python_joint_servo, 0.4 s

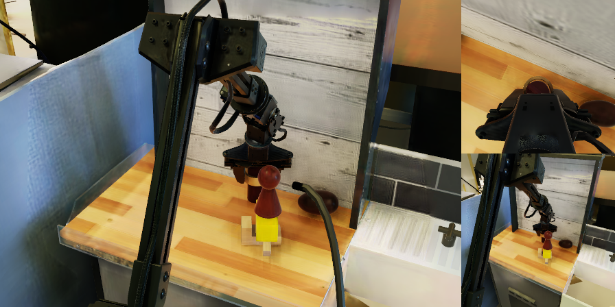R joints 10 36 2 19 28 -30, 435 94 54, 38 18 -91, 42 -91 0, 39. Camera -268 -216 565, 76 38 -53, 45 -89 0
arm.servo_j([0.175, 0.623, 0.043, 0.324, 0.485, -0.517])
arm.gripper.move(0.039)

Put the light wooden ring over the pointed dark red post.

arm.servo_j([0.175, 0.669, 0.046, 0.338, 0.444, -0.532])
arm.gripper.move(0.033)
